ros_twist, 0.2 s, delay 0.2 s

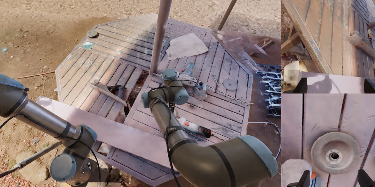R 561 -59 67, -10 -25 -96, 98 15 -15, 76. L 259 827 152, 58 -55 -61, 4 -72 69, 87. Camera 92 -41 1010, 45 21 -87, 41 -91 0

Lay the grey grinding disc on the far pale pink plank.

right_twist: {linear: {x: 0.029, y: 0.018, z: -0.033}, angular: {x: 0.27, y: 0.16, z: 1.70}}
right_gripper: {position: 0.088}
left_twist: {linear: {x: 0.000, y: 0.000, z: 0.000}, angular: {x: 0.00, y: 0.00, z: 0.00}}
left_gripper: {position: 0.088}
